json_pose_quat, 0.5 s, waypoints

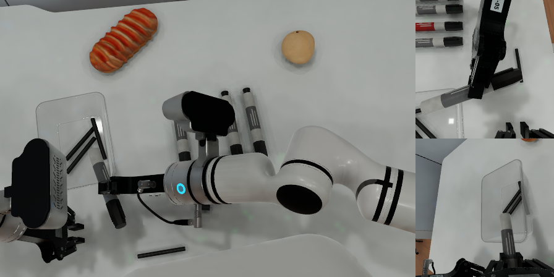R 301 144 93, 21 75 -63, 10 -65 -75, 18. L 245 203 67, 0 -31 -95, -100 -3 1, 16. Camera 97 22 774, 36 -4 -93, -11 -99 0
{"right": {"position": [0.301, 0.144, 0.093], "rotation": [0.416, -0.902, -0.002, -0.117], "gripper": 0.018}, "left": {"position": [0.245, 0.203, 0.067], "rotation": [0.112, 0.710, -0.687, 0.112], "gripper": 0.016}}

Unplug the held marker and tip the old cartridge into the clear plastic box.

{"right": {"position": [0.306, 0.161, 0.095], "rotation": [0.391, -0.919, 0.049, -0.029], "gripper": 0.000}, "left": {"rotation": [0.111, 0.710, -0.687, 0.112], "gripper": 0.015}}
